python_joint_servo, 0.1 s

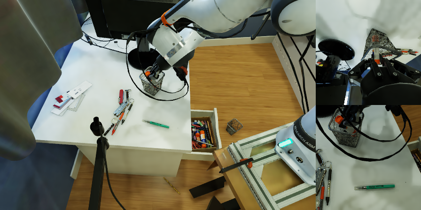R joints 52 38 -10 -110 102 167 -110, 522 433 96, 29 48 -83, -85 53 1, 26. Camera -115 606 800, 54 -18 -83, -32 -95 0
arm.servo_j([0.913, 0.656, -0.178, -1.919, 1.785, 2.914, -1.923])
arm.gripper.move(0.026)

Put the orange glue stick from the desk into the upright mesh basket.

arm.servo_j([0.915, 0.659, -0.178, -1.914, 1.790, 2.919, -1.929])
arm.gripper.move(0.041)
